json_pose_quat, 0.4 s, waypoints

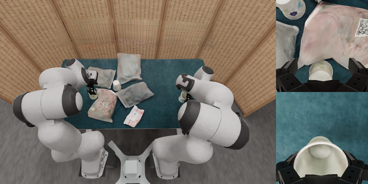R 386 -400 154, 0 10 -99, -100 -2 0, 67. L 457 281 130, 1 -23 -97, -100 -2 0, 85. Camera -119 -43 1141, 48 0 -88, 1 -100 1
{"right": {"position": [0.386, -0.400, 0.154], "rotation": [0.035, -0.711, 0.701, 0.038], "gripper": 0.067}, "left": {"position": [0.457, 0.281, 0.130], "rotation": [0.081, 0.709, -0.695, 0.085], "gripper": 0.085}}

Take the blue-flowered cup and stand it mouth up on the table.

{"right": {"position": [0.384, -0.413, 0.102], "rotation": [0.001, -0.715, 0.699, 0.003]}, "left": {"position": [0.461, 0.325, 0.114], "rotation": [0.009, 0.714, -0.700, 0.008]}}
